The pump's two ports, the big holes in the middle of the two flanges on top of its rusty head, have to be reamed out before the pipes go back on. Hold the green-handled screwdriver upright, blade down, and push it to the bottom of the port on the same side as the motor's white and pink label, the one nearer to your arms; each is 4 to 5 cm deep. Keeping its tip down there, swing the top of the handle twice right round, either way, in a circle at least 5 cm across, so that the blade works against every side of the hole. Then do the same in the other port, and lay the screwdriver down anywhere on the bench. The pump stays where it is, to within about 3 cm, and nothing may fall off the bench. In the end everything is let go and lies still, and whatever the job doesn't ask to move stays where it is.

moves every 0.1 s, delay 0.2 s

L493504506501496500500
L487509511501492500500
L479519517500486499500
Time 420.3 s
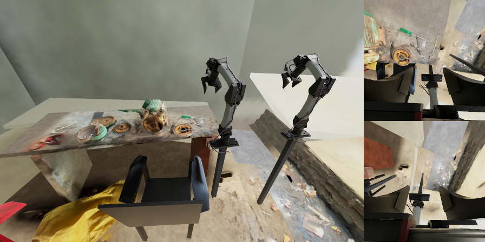C534 R730617564489588547598500522087 L556616531489587548598502517087

L472528520500481498500
L475523516500483499500
L474523516500482499500
L473523516501481498500
L473526514500481498500
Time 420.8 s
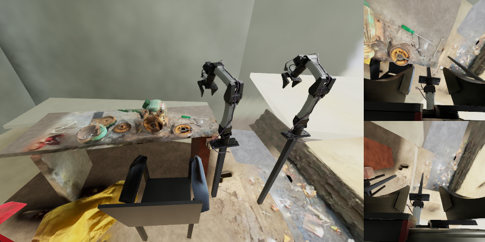C534 R730617564489588547598500522087 L550624535485588544595501531087

L472532514498479497500
L472533515498479497500
L474529514498480497500
L472531513498479497500
L472532513498479497500
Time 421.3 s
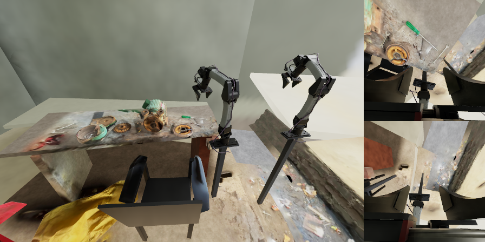C534 R730617564489588547598500522087 L542634540480590538587498549087

L475530510498480497500
L472529513498479497500
L469527516499478497500
L472521515500481498500
L471520516500480499500
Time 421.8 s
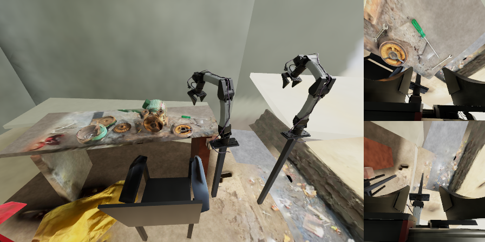C534 R730617564489588547598500522087 L533647545478593528573497569087

L471520517500479499500
L473519515500481499500
L473527511497479497500
L475531506494477495500
L479523504495481496500
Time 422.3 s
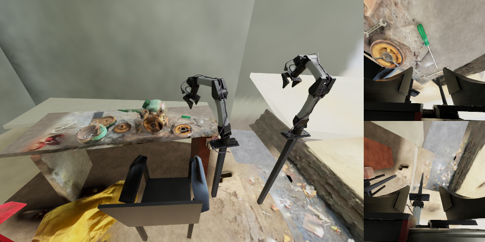C534 R730617564489588547598500522087 L525657550477595521558496582087

L481526502493481496500
L482525500493481495500
L482524502493482496500
L484524498493484495500
L488520496493486496500
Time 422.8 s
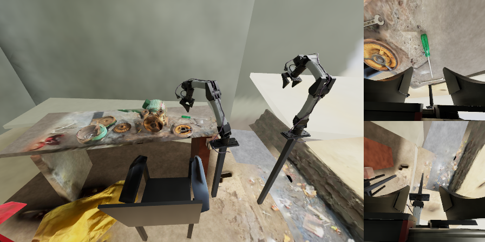C534 R730617564489588547598500522087 L516670556478597511537497593087

L490514497494489497500
L492511496494491498500
L493510495495492498500
L494510492494493497500
L494509492495494498500
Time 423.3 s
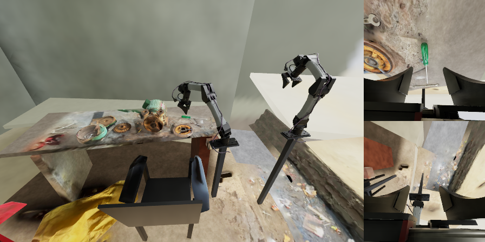C534 R730617564489588547598500522087 L511676559480598506526499597087

L494508494495496498500
L495508494496497498500
L495507495496497499500
L497506493496497498500
L497505492496497499500
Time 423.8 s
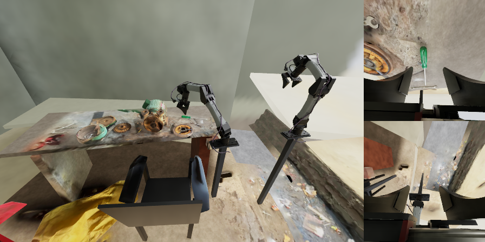C534 R730617564489588547598500522087 L509678560481598505522499598087

L498504492496497499500
L499504491496497498500
L499504491496497498500
L499504491496498498500
L499504491496498498500
L499504491496498498500
L499504491496498498500
L499504491496498498500
L499504492496498499500
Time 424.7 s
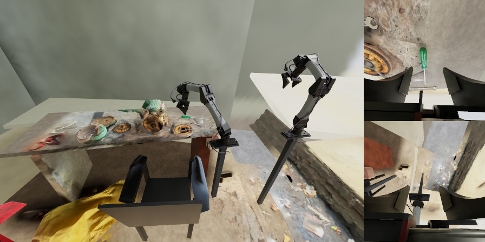C534 R730617564489588547598500522087 L509679561481598505521499598087

L500503494497498499500
L501501496
L500500498
hold
hold
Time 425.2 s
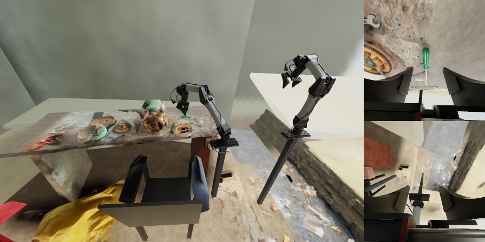C534 R730617564489588547598500522087 L508680559482598502520501598087

L500502501500500500473
L501504503502500500473
L501507505503500499484
L501508506504500499500
L503509505504500498500
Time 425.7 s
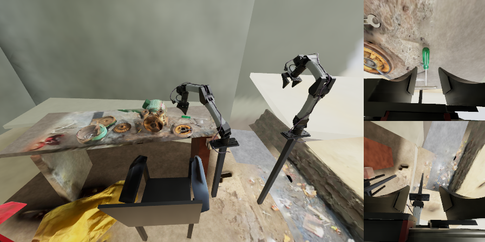C534 R730617564489588547598500522087 L508680559482598502520501598061

L505510505505500497500
L505509504505500496500
L505508504505500497500
L504504505505500498500
L504504504504500498500
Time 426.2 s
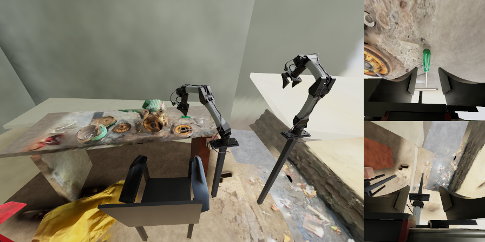C534 R730617564489588547598500522087 L509684558484599502520501598060

L504503504505500498500
L504505503504500497500
L504504503504500497500
L503503504504500498484
L504505504503500498484
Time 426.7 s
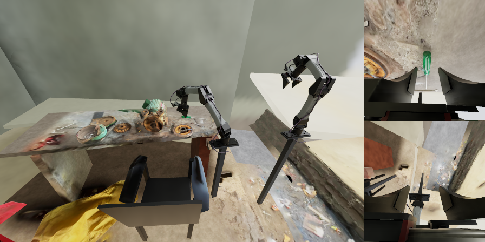C534 R730617564489588547598500522087 L509687558485599503519500598060

L505508503503500498491
L505510503503500498500
L505511503503501498500
L504510504503501498500
L504510504503500498500
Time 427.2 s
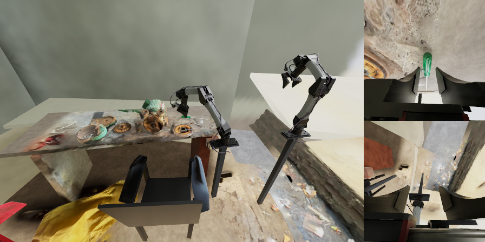C534 R730617564489588547598500522087 L509689557486599503519500598045

L504510504503500498500
L505513503502501498500
L505514503502501498500
L505515503502500497500
L505513503502501497500
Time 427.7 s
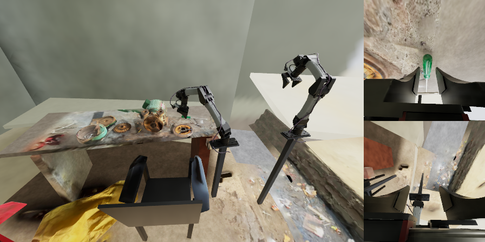C534 R730617564489588547598500522087 L509691558486599503519500598045

L505514502502501497500
L506515502502501497500
L506517501
L500500500500500500500
hold
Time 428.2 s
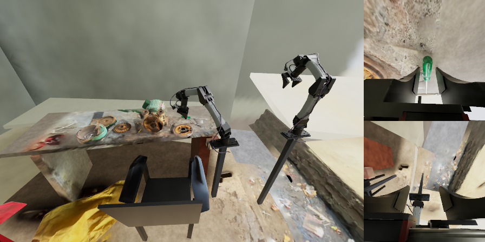C534 R730617564489588547598500522087 L509692558486599503519499598045

L500499500
L500499502
L500500502501500500460
L500500502501500500460
L501493501501500500473
L503486498500500500478
L499472497500501503478
L495458496501502506478
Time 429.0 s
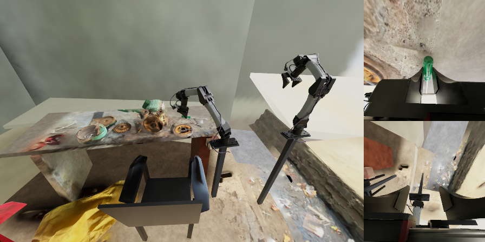C534 R730617564489588547598500522087 L509692558486599503519499598023

L486444495505502514490
L479433493508503521490
L476418486510504527490
L479432490510503523490
L477432489510503525490
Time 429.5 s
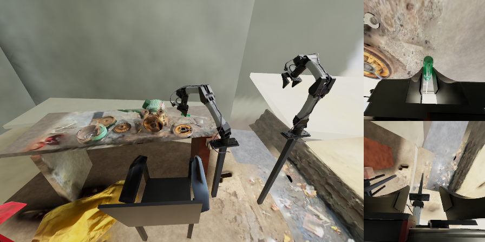C534 R730617564489588547598500522087 L507683555478598503519501598023

L477434484509503527490
L477428476509504529490
L475415473511503533490
L477428485511503528490
L477428485511503529490
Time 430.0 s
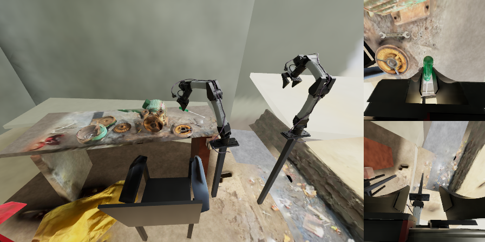C534 R730617564489588547598500522087 L502662546455589510521500598023

L478431482510503529490
L478427473509503531490
L476414470511502535490
L479426481511502530490
L481426482511503531490
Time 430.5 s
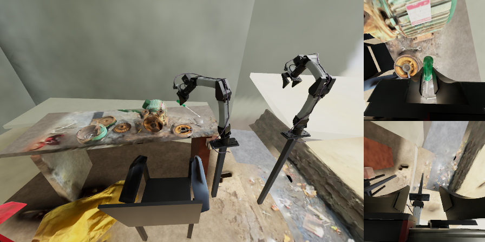C534 R730617564489588547598500522087 L497645538436575517524498597023

L483428482511505531490
L484423476512506533490
L488429484512505528490
L489422485513506531490
L491420485513508533490
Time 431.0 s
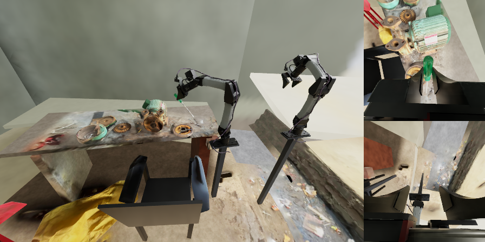C534 R730617564489588547598500522087 L490625525417551523526498597023

L490419475512507535490
L494428482511506530490
L496422482510507532490
L498421482510508533490
L497418474510507535490
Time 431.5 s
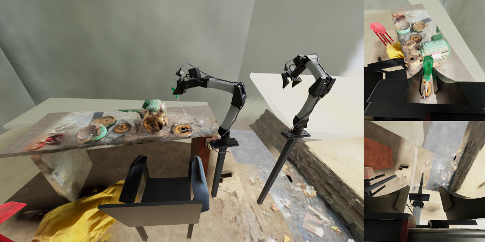C534 R730617564489588547598500522087 L485608515408528527527498596023

L501428482509506531490
L504424484508507532490
L505422482507508534490
L502423475507506533490
L502422473507504533490
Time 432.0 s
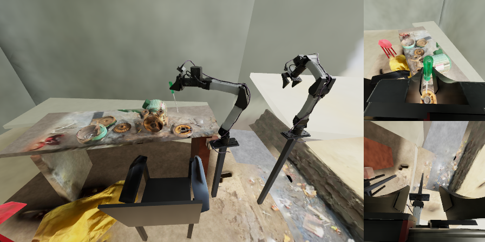C534 R730617564489588547598500522087 L480594505404506529529498596023

L508434486505505527490
L511446496504505522490
L512455501503505518490
L512459500503504516490
L512460500502503515490
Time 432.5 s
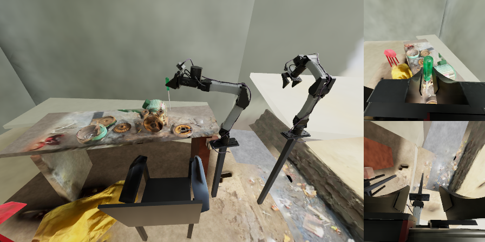C534 R730617564489588547598500522087 L475585495404491527527498596023

L512461501502503515490
L513461503502504515490
L513461503502504515490
L513461503502504515490
L512461503503503515490
L513461503503503515490
L512462502502503515490
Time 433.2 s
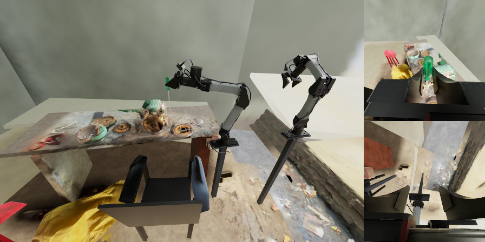C534 R730617564489588547598500522087 L475584495404490527527498596023

L512463502502503514490
L512464502502503514490
L512464501502503514490
L512465501502502514490
L512465501502502513490
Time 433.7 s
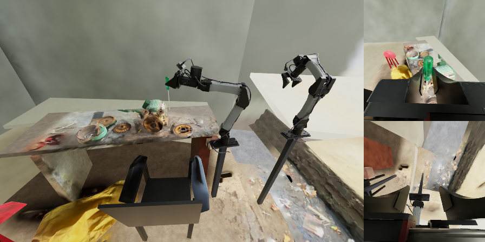C534 R730617564489588547598500522087 L475584495405489528528498596023

L512465500502502513490
L512466500502502513490
L512466500502502513490
L512466500502502513490
L512466500502502513490
L512466500502502513490
L511467500502502512490
L510471500502501511490
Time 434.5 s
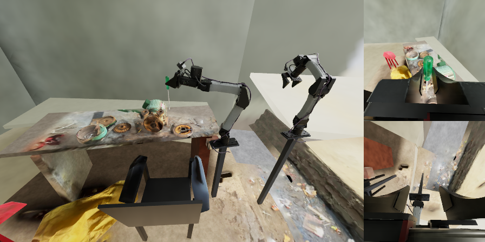C534 R730617564489588547598500522087 L475583496405488528529498596023

L507479500501501508490
L504486500501500506490
L503489500501500504490
L503490500501500504490
L503491500501500504490
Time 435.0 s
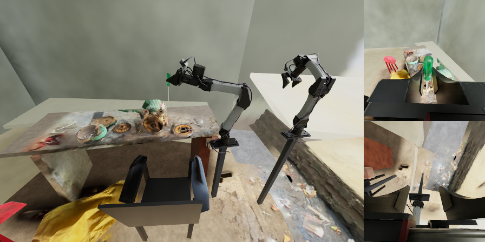C534 R730617564489588547598500522087 L477577496406480529530499595023

L503491500501500504490
L503491500501500504490
L502492500501500503490
L502492500501500503490
L502492500501500503490
L500494501
L497495502500500502490
L496496502
L493497503
L491498503499500501490
L489499504
L487501505
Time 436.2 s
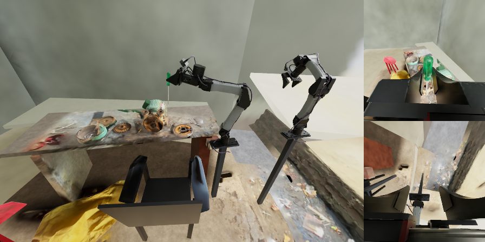C534 R730617564489588547598500522087 L477577496407479529530500595023

L487503505499500500490
L487502505
L487500505499500500490
L487500505
L488500505
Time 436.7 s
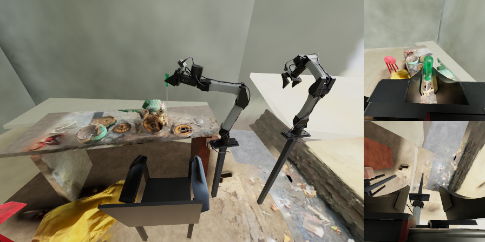C534 R730617564489588547598500522087 L474578496406481529530500595023

L488503505
L487503505499500500490
L487501505
L487500505499500500490
L488501505
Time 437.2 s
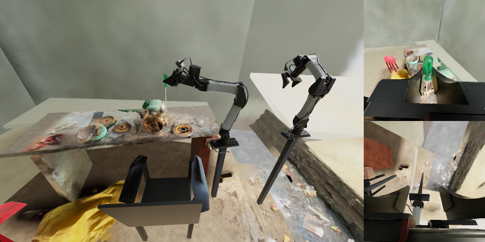C534 R730617564489588547598500522087 L472580497406483529530501595023

L488502505
L487504505499500499490
L486504506
L487503506
L487505505
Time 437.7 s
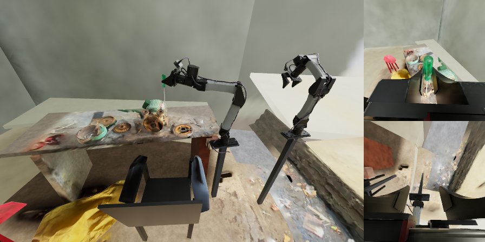C534 R730617564489588547598500522087 L469580498406484530530501595023

L487505505499500499490
L487504505
L487504506
L487505506499500499490
L486505506
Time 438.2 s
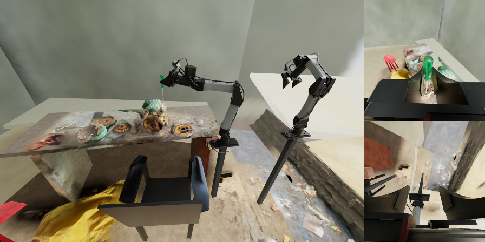C534 R730617564489588547598500522087 L466582499406485530530501595023

L486504506
L487505506
L487505506499500499490
L487505506
L487505506
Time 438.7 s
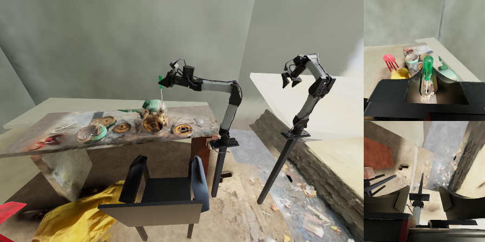C534 R730617564489588547598500522087 L463583499405487530530502595023

L488507506499500499490
L487508506
L488508506499500498490
L489508505
L490509505
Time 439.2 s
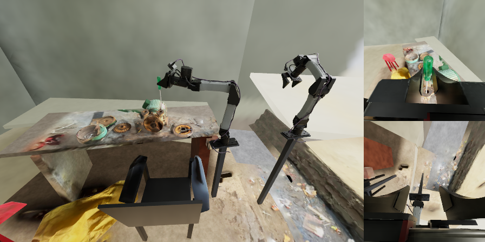C534 R730617564489588547598500522087 L460585500405489530530502595023

L490511505499500498490
L489514505
L489513505499500497490
L489514505499500497490
L489514506499500497490
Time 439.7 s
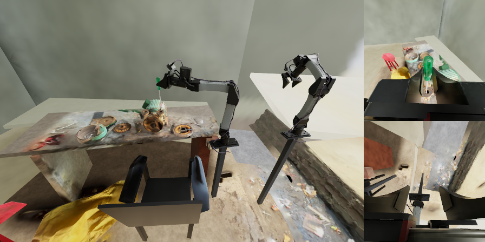C534 R730617564489588547598500522087 L459587501405490530530502595023

L489514505499500497490
L490515505499500497490
L491515505499500497490
L491516505499500497490
L491518505498500496490
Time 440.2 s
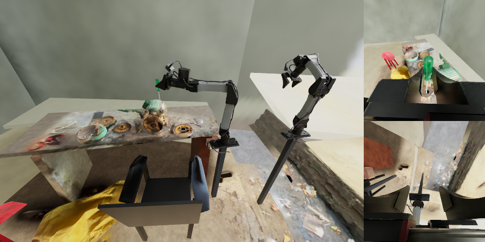C534 R730617564489588547598500522087 L457589501405492530530502595023

L490520505498500496490
L490522505498500496490
L490523505499500496490
L490525505499500496490
L490525505499500496490
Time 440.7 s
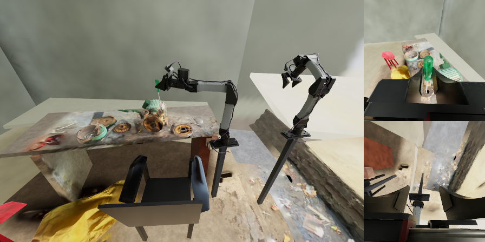C534 R730617564489588547598500522087 L457590501405493530530502595023

L492523504500500497490
L494520502500499498490
L496518501501498499490
L497516499502498500490
L499511498502498501490
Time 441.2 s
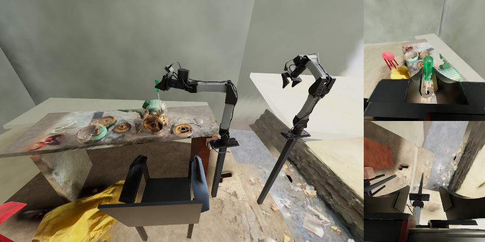C534 R730617564489588547598500522087 L456591502405492530530502595023

L500509497503497502490
L502507496504497503490
L503506495504497503490
L504503494504496504490
L506499493505496505490
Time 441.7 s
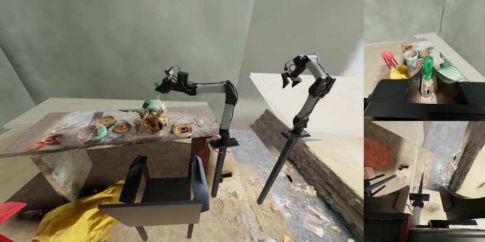C534 R730617564489588547598500522087 L456597502405493530530502595023

L506498492505496505490
L506499493505496505490
L505501492505496504490
L505502492505496504490
L505503493505496504490
